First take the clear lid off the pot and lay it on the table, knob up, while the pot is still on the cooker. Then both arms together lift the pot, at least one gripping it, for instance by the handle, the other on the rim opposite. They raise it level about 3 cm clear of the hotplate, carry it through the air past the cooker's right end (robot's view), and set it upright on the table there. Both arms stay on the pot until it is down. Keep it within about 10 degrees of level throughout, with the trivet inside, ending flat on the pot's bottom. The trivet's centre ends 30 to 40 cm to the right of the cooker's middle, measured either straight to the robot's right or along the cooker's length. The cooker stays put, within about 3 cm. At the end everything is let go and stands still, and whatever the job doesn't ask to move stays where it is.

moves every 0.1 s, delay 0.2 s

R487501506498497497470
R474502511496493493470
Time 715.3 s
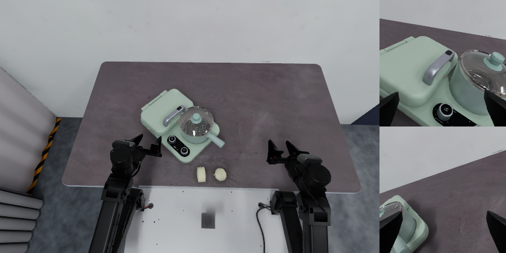C562 R575678327479520596590543511088 L455688338537531588592472471088

R461501520495491488482
R451499526495489486500
R442500529495486484500
R441499529495485484500
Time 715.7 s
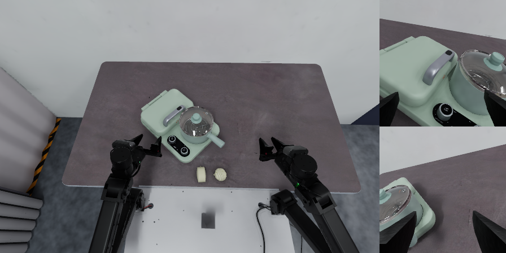C562 R559680333467534588592532522058 L455688338537531588592472472088

R439499528494484484500
R438500527494483484500
R437502526493482484500
R437504526492482483500
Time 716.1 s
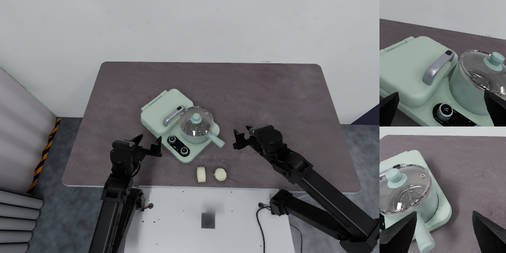C562 R536682345459551576591515539058 L455688338537531588592472472088

R440505524492483483500
R443507522492483483500
R458507515494486487500
R470507509495490490500
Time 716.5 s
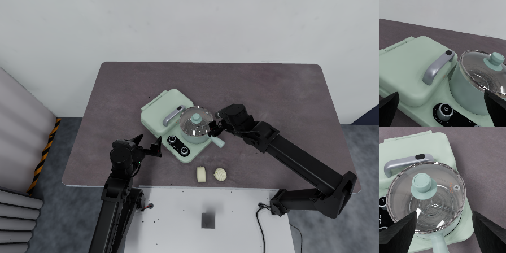C562 R513682357456567560582503557058 L455688338537531588592472471088

R485504503497495494500
R494503500498497498500
R499503499
R498501500
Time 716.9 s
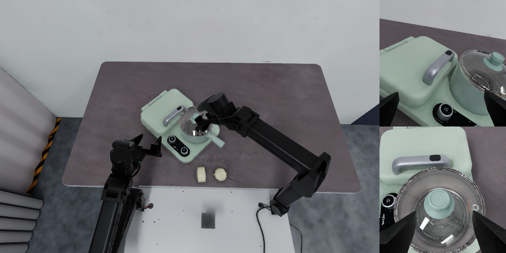C562 R506684360458573554577498563058 L455688338537531588592472471088

R498501500
R499501501
R499501500
R499501500
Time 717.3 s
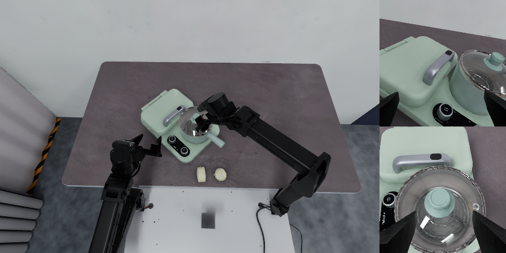C562 R506684360457573553577499564058 L455688338537531588592472471088

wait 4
R494508505
R489516509
R484522513
R483522512
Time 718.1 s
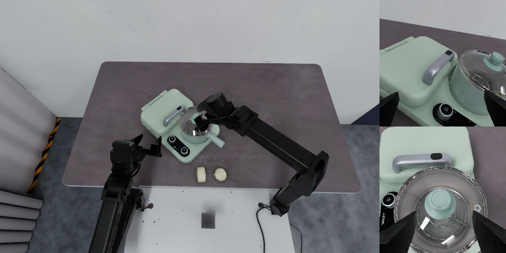C562 R504687361458574552577499564058 L455688338537531588592472471088

R488514508
R492509506501500500486
R493508506501500500486
R494506504501500500460
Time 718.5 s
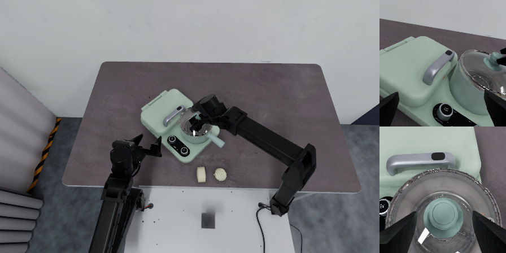C562 R500694365457574552577499564052 L455688338537531588592472471088

R496501501501500501460
R498498501501500501465
R498498501501500501465
R498498500501500501465
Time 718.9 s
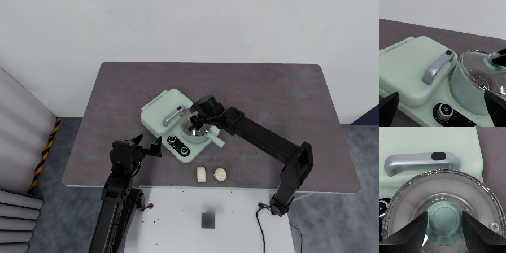C562 R499696365458574552577499564036 L455688338537531588592472471088

R498491501
R498483501
R498477501
R499477500501500501469
R500486500501500501469
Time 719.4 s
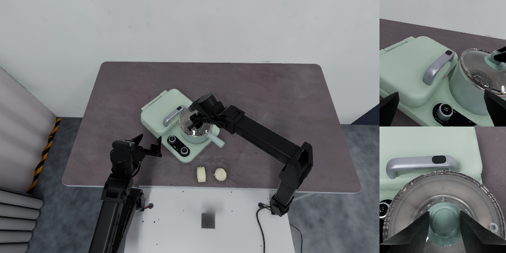C562 R499692366458574552576499564031 L455688338537531588592472471088

R500493500500500501469
R500496500
R499495501
R499495502
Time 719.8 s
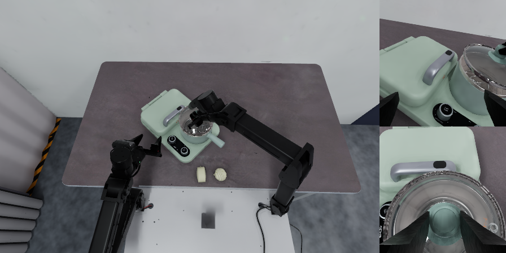C562 R499689365458575551576499565031 L455688338537531588592472471088

R499494502
R499495502
R499497502
R500498501
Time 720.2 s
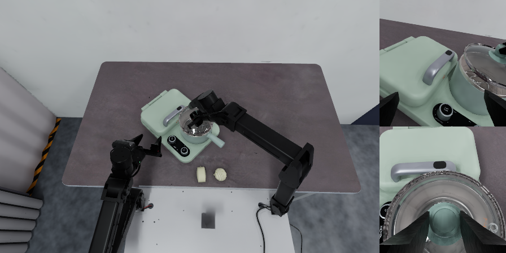C562 R499688365457574552576499564031 L455688338537531588592472471088

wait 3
R507499512501502500490
R513499523501504500490
R525499541500507499490
R532501552500509499490
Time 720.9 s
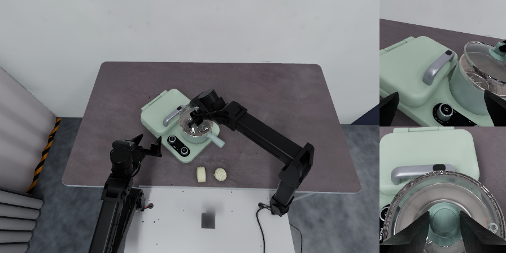C562 R500687369457573553578500563031 L455688338537531588592472471088

R537503556500509498490
R536503556499508498490
R535503555499508498490
R534504553498507499490
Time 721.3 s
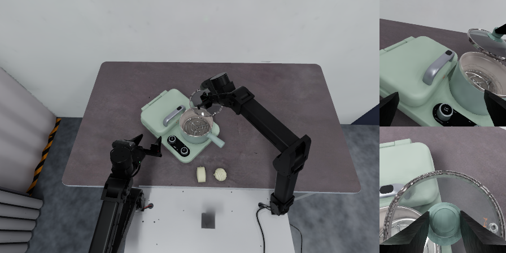C562 R515687392466573560586499550032 L455688338537531588592472471088

R530514546498507499490
R527524539498506498490
R516541525498503498490
R508552515
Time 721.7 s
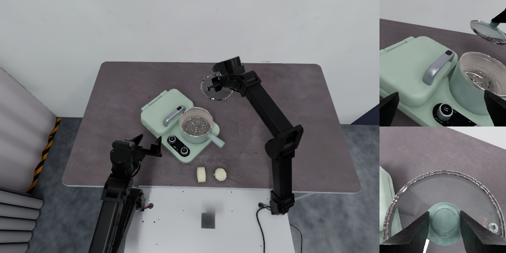C562 R528690411473573563592499540032 L455688338537531588592472471088

R501558506
R498558503
R497553502
R497548503
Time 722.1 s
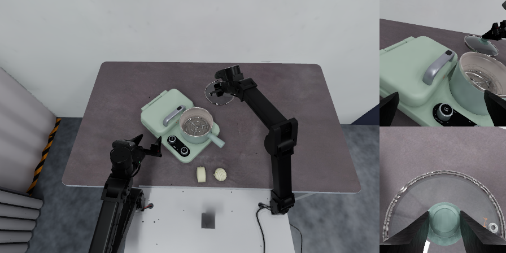C562 R531712413475575561592499539032 L455688338537531588592472471088

R498537502
R499529501
R499518501
R499514501
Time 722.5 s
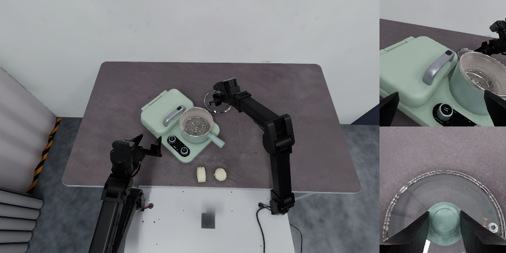C562 R531727414475574562592499539032 L455688338537531588592472471088

R499511499
R500508499
R500507498499500499521
R500507497498500499521
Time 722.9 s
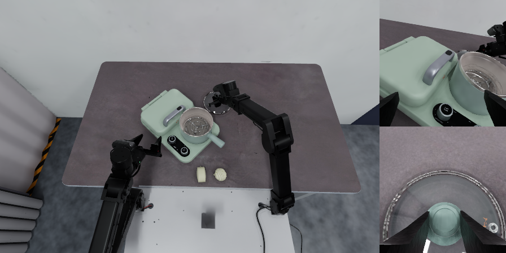C562 R530729415474573563592499539032 L455688338537531588592472471088

R500507497498499499517
R501509495497499499500
R501509495497499499500
R501508496
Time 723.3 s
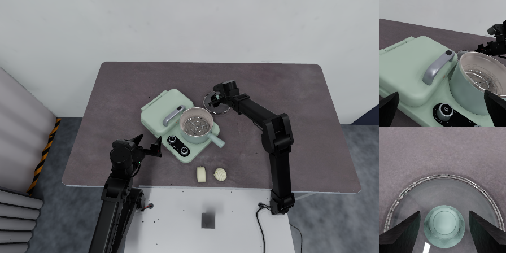C562 R530728415474572564592499539051 L455688338537531588592472471088

R501506497
R501504498
hold
hold
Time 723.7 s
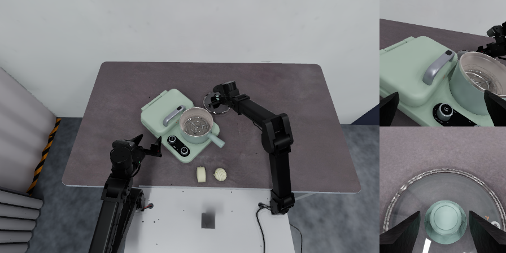C562 R530730414474574562592499540051 L455688338537531588592472471088

hold
hold
R502489497 L505501505499504502460
R503477494 L509502511499507504460
R508458483499499496500 L517503520499514508460
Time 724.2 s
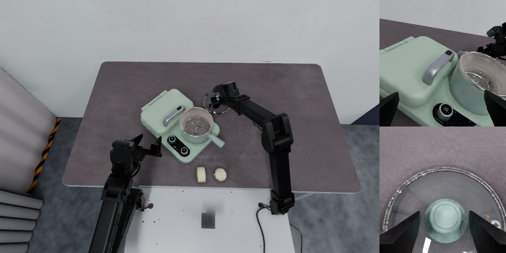C562 R531729413474574562592499540051 L456688339538533586591472470064

R512445476499498493500 L523502526499518510478
R517443467496496488500 L527502530499522512490
R520449460494495484500 L527502530499523513500
R518459450492495480500 L528503530499524513500
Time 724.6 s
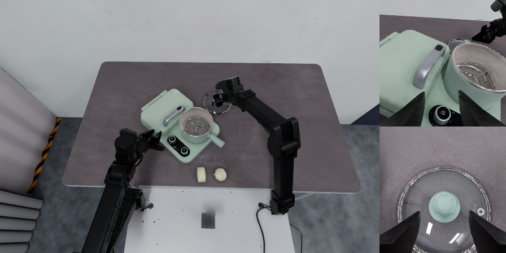C562 R534712406477577559590494543051 L462690347550541577587480454033

R513464444491494479500 L528504530499524513500
R502475438491494479505 L528506529498523512500
R497484434491494479505 L527508528497523512500
R489494433492494479500 L527509527497524513500
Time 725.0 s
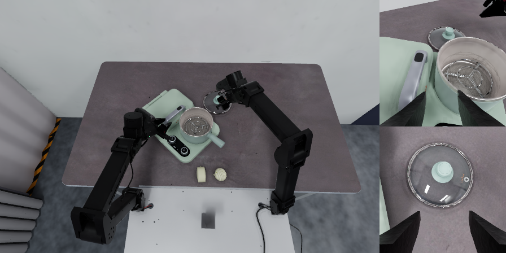C562 R537698386493587549583478551053 L472692359562551559572491432033

R486498435493496481500 L527509526497524513500
R483502437494497483500 L527510525496524513500
R483506439494498483500 L526510525495524512500
R484507444495498485500 L523511521495522511500
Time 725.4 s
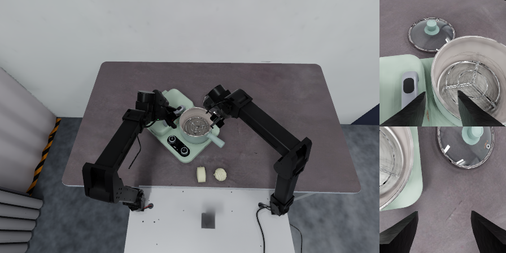C562 R529698362510591539570465562055 L482694372566564539551499414033

R484508448496499486500 L521511517495520510500
R489504462497500489500 L516509510496515508500
R494501473499501492500 L511509506496511506500
R500498488500502496500 L504508501496506503500
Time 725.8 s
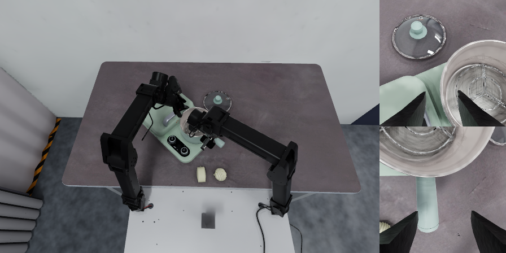C562 R520702342524591533560459569055 L491696381565573521529501404033

R504496497501502498500 L501507498497503502500
R503496500 L500505497
R503497501 L500504499
R503497501 L500505499
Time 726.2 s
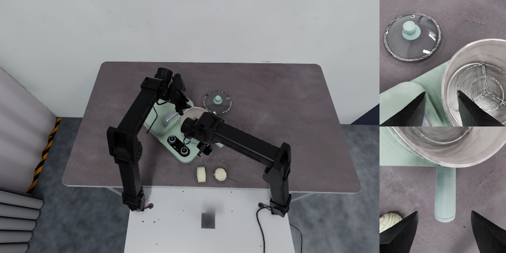C562 R520702339527591532559458569055 L492696382564575517525501403033

R503497501 L500506498
R502497500 L500504498
R502497500 L500502499
R501498500
